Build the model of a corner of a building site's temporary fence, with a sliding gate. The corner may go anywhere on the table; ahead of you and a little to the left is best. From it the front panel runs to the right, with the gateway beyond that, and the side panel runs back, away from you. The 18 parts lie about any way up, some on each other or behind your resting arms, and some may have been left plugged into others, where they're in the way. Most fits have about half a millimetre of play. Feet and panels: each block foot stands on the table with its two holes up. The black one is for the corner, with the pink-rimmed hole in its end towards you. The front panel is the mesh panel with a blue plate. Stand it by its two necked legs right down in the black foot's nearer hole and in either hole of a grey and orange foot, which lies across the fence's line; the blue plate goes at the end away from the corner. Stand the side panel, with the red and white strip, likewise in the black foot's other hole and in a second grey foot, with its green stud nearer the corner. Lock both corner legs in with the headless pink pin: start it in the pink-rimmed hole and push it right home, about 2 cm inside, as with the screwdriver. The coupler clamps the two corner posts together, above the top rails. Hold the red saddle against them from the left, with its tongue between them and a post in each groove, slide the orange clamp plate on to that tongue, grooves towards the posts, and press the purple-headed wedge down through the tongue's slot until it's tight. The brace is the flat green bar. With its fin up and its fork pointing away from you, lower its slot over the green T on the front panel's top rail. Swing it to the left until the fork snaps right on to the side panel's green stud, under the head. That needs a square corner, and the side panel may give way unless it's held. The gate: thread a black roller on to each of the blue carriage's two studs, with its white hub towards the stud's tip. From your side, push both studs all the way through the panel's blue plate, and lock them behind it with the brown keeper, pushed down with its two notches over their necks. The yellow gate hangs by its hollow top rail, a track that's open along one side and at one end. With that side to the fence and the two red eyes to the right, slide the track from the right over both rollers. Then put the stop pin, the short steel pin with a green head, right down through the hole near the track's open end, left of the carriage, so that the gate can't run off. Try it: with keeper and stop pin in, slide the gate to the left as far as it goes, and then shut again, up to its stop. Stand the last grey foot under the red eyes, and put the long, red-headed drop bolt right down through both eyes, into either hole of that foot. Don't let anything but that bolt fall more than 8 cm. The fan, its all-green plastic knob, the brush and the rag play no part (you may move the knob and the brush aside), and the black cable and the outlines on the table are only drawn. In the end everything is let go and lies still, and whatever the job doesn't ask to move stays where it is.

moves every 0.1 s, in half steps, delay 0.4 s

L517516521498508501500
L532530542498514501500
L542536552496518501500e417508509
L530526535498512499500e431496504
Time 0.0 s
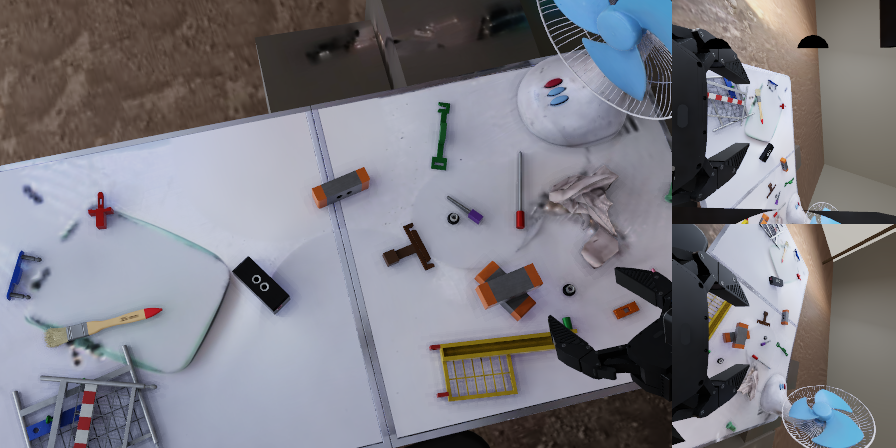C570 R573727312454560565582502557108e612675184 L414726260497554584600498506108e461687135

L531528533496514499500
L537536541496516501500
L542536552495518503500
L530526535498512499500
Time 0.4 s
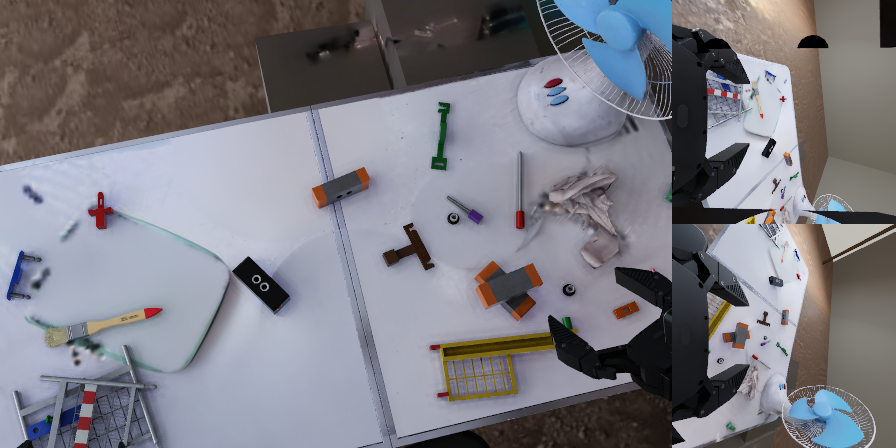C570 R573727312454560565582502557108e612675184 L419730268503556583600499497108e451689137

L528524534498512501500
L534534542496516501500
L542536552496518501500
L526526536498512501500
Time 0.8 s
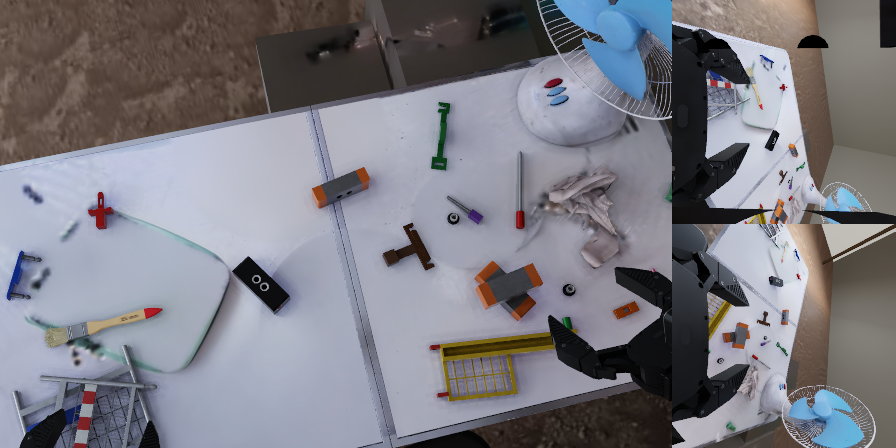C570 R573727312454560565582502557108e612675184 L426737276511558580599500486108e439692142

L528526536498512501500
L534534544498516501500
L542538552496518501500
L530524535498512501500
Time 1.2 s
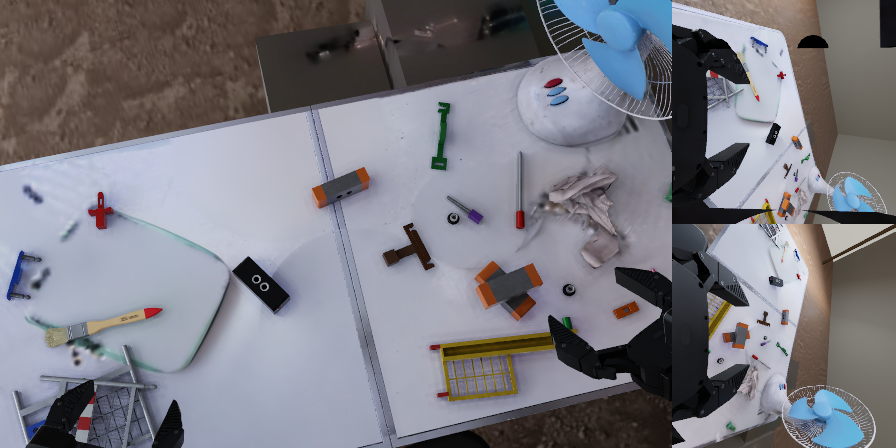C570 R573727312454560565582502557108e612675184 L433743284519561577597500476108e429697150

L528524536498512501500
L534534544495516503500
L540538552495518503500
L528524536498512501500
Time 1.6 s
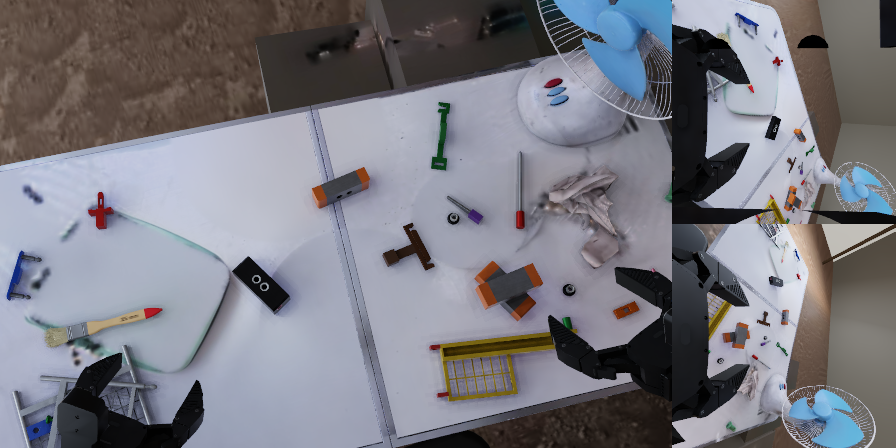C570 R573727312454560565582502557108e612675184 L439749292526562574594501467108e422701161

L528526534498512501500
L534534542496516501500
L542538551496518501500
L525524538498512501500
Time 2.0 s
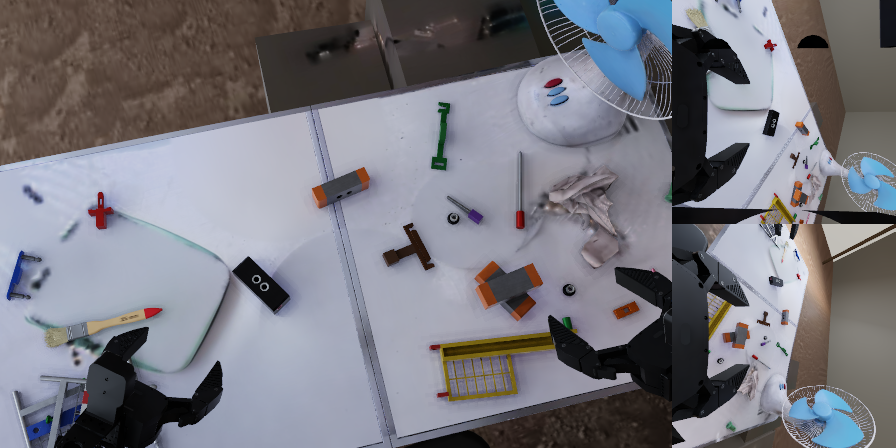C570 R573727312454560565582502557108e612675184 L446755300532565569590501457108e417705172

L530522537498512501500
L534530544497516503500
L542534551496518501500
L528524536498512501500
